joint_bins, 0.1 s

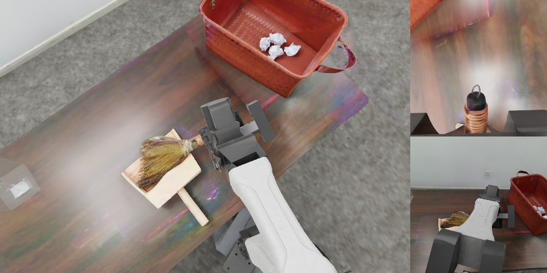R joints -36 73 48 -39 9 81, 159 248 86, 38 26 -89, -40 -82 -41, 29. Camera 13 162 757, 21 13 -97, 55 -84 0

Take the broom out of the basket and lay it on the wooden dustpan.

128 128 128 128 128 128 158
